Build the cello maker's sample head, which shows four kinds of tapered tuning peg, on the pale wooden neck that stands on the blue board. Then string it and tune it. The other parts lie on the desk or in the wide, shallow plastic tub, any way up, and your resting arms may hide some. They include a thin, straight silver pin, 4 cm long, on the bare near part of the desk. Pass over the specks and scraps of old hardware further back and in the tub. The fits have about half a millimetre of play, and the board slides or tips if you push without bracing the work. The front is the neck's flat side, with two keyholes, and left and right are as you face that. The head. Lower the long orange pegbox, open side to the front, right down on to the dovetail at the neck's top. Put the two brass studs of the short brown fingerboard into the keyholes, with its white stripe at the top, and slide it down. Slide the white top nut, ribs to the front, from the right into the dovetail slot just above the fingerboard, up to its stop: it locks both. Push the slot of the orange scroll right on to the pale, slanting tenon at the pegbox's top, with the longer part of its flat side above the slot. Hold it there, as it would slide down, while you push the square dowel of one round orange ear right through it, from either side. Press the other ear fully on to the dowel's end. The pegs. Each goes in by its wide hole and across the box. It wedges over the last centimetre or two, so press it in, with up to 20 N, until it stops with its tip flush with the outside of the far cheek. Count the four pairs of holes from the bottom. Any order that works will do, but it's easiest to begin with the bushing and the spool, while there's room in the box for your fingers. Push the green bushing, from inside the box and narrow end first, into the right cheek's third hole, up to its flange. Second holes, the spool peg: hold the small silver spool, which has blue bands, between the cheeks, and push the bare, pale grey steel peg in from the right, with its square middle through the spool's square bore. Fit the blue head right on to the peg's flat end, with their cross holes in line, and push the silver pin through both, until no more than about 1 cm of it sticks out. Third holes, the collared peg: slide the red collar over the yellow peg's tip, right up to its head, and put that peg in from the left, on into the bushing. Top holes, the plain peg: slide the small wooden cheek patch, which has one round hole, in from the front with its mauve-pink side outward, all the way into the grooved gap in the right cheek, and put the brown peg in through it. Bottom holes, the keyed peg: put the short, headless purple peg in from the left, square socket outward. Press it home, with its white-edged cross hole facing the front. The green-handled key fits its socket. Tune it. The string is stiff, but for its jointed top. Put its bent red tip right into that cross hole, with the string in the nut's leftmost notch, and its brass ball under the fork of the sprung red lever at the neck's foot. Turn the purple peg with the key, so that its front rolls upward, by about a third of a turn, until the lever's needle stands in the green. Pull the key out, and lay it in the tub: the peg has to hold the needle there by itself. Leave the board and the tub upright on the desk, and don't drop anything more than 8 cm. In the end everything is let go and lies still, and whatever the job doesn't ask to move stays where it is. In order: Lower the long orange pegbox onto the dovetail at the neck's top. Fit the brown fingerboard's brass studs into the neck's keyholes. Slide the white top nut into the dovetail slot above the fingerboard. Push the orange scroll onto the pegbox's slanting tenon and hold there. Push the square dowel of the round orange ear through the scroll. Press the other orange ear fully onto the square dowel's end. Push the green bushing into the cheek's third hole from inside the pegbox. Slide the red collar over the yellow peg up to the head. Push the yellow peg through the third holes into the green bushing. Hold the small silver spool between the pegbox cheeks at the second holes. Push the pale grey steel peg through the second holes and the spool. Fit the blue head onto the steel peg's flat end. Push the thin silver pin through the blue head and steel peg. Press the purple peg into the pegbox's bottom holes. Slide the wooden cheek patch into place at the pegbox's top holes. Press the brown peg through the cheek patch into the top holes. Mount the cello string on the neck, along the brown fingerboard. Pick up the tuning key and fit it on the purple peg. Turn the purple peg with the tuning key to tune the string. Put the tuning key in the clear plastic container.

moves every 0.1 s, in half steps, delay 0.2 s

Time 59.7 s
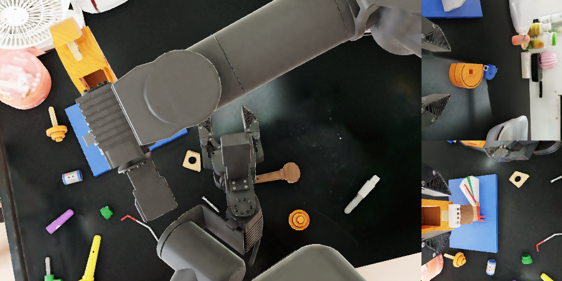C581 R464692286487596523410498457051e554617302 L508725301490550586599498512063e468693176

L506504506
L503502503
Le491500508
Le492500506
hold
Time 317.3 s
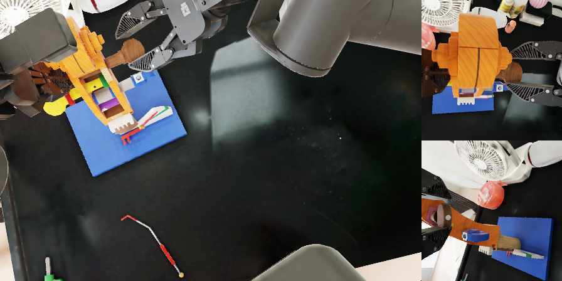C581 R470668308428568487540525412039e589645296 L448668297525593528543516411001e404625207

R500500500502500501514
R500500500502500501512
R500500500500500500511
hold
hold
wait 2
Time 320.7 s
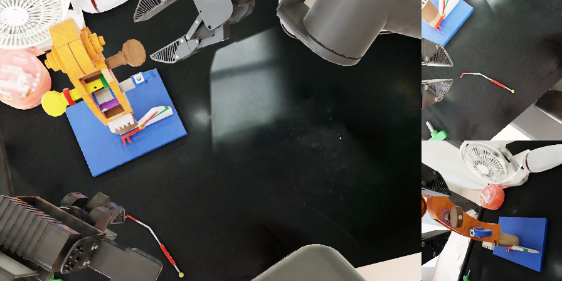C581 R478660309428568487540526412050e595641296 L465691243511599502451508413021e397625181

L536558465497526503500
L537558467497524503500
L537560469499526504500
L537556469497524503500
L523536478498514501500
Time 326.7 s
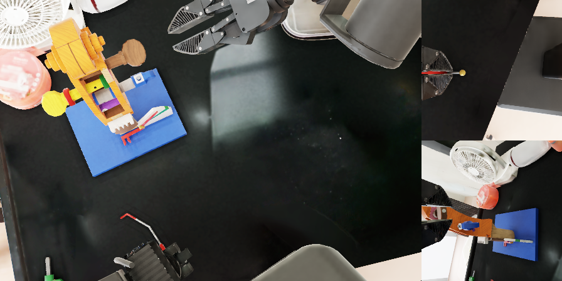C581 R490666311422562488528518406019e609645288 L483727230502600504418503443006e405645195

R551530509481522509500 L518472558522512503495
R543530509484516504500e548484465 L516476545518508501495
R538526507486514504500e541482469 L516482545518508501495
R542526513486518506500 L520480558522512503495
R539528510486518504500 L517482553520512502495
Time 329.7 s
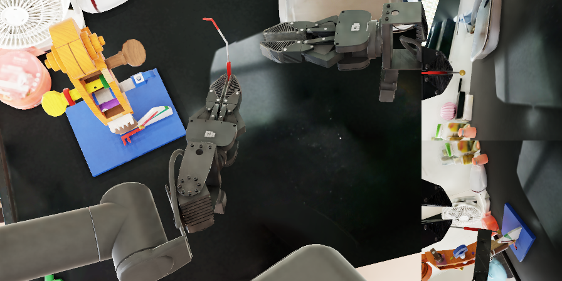C581 R521684317408538513473465410019e634655249 L509699308523545586403519516006e419644223

L508492523508504500495
L507492517508504500495
L504494514506502500495e503510497
L505496512504502499495
L505494512504502499495
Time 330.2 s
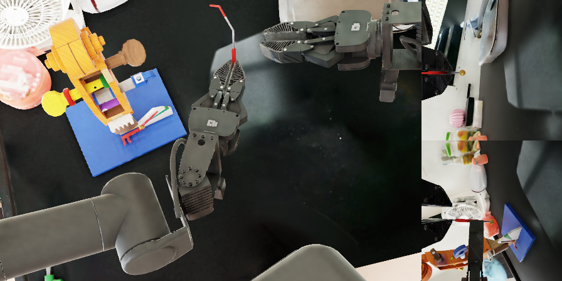C581 R521684317408538513473465410019e634655249 L511697313525539589404516521006e420644224

L504494514506504500495
L505494510
L503498505
L504498501
hold
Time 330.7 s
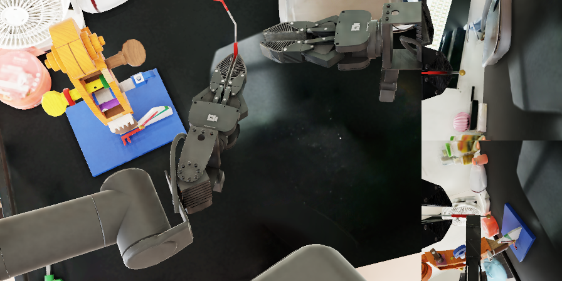C581 R521684317408538513473465410019e634655249 L512696316527536589404516523006e421646224

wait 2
R487506502498502501500
R474512504495502503500
R479506502
R480504502
R478504504498500499500
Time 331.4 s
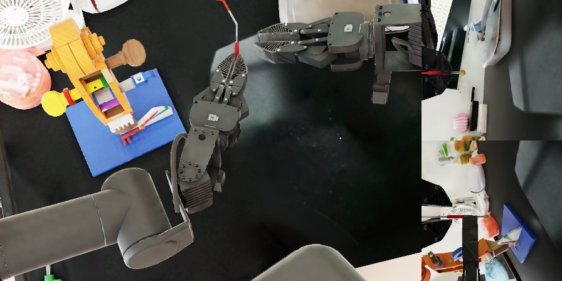C581 R518686318408538513473463411019e633656251 L512696316528535589404516523006e421646224

R483502501
R487502502
R487504502
R487504502
R491500501
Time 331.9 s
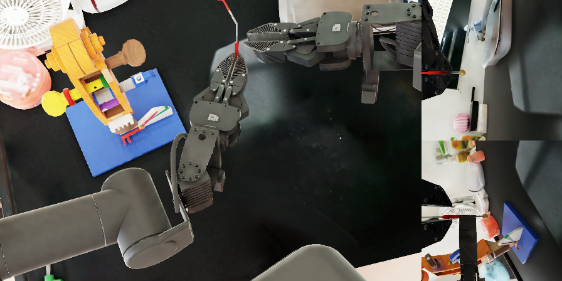C581 R515687318408538513472462412019e631657253 L512696316528535589404516523005e421646224

R491500501
R489502503
R489504503
R489502503
R494498500500500500481
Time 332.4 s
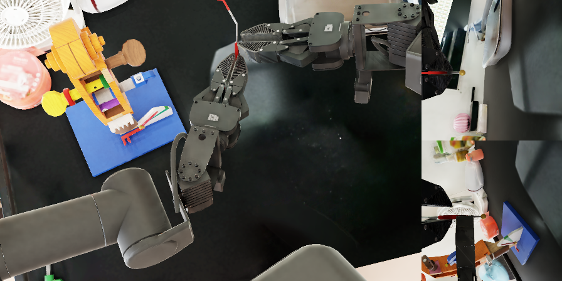C581 R512689319408538512472462412019e630658255 L512696316528535589404516523005e421646224

R498496501502500501481
R498498499499500502487
R500498500500500500495
R500498500500500500495
R500498500500500500495
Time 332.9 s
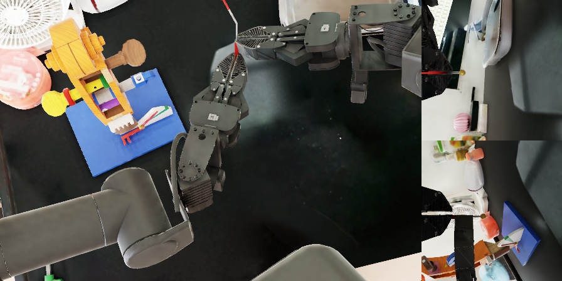C581 R511689319408538513472462412005e629659255 L512696316527535589404516523005e421646224

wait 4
L500500500500500500514
L500500500500500500510
L498500499500500500508
hold
hold
hold
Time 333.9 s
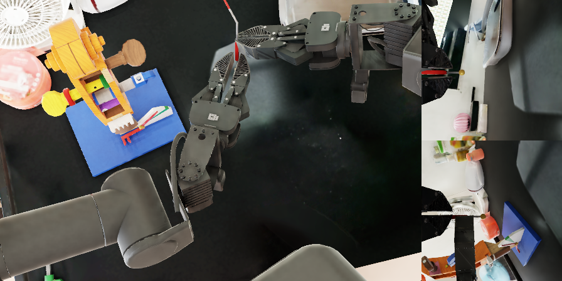C581 R511689319408538513472462412006e629659255 L512696316527535589404516523014e420646224

hold
L496494484
L492488472
L490488470
L493492483
L494494486
L494494486
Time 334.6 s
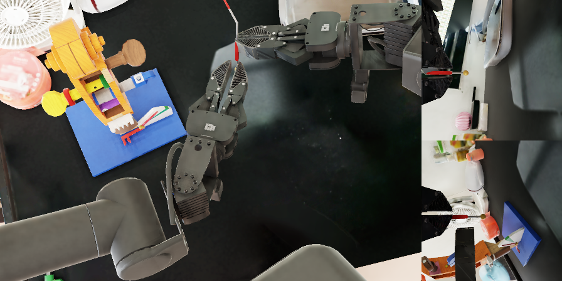C581 R511689319408538513472462412006e629659255 L511694311528535589404516523014e418645222

L494494486
L494494486
L493494488
L495496488
L495496488
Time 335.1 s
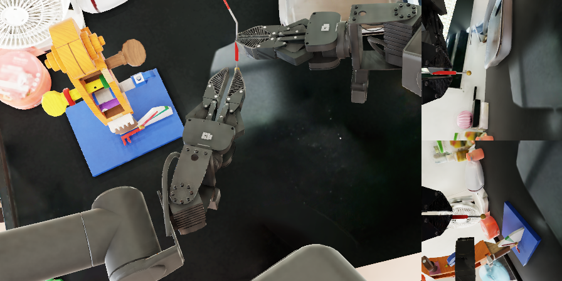C581 R511689319408538513472462412006e629659255 L510692308528535589404517523014e416644220

L496498493
hold
hold
hold
L474486488496492505500
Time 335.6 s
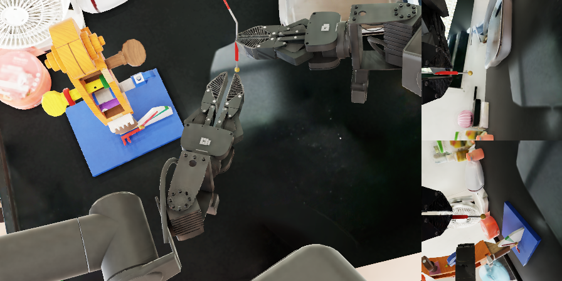C581 R511689319408538513472462412006e629659255 L509692306528535589404516523014e415643219

L451472475493486510500
L457466476493488508500
L456462478493488508500
L449462474491486510500
L455462478493488508500
L455462478495486509500e483478480
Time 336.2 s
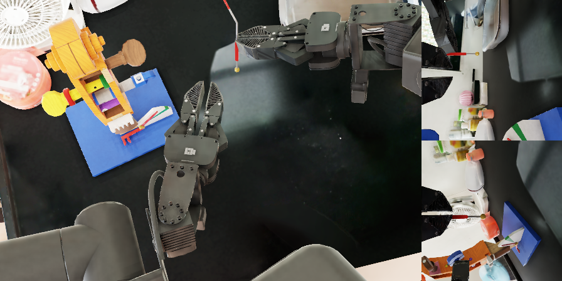C581 R511689319408538513472462412006e629659255 L496686299513545589401509510014e410636215

L453464477493486508500e484480478
L460466479494488506500
L476476490499492504500
L482482490499494504500
L476484489497494503500
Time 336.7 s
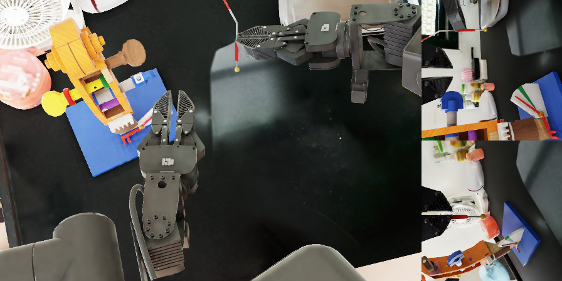C581 R511689319408538513472462412006e629659255 L486678294500549587400502499014e406630211

L478482491497494503500
L481484492497494503500
L487486494
L489488496499498502500
L489492495499496504500
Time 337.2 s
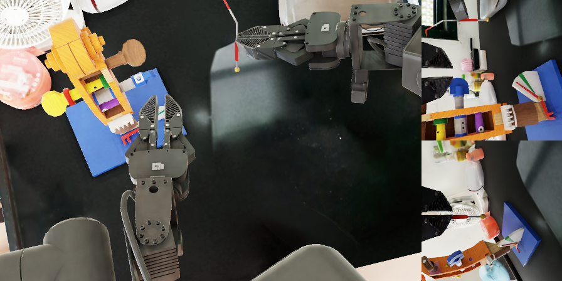C581 R511689319408538513472462412006e629659255 L481675292495552585400499494014e405627209

L489490495
L491490495498498501500
L492492498
L498494499
hold
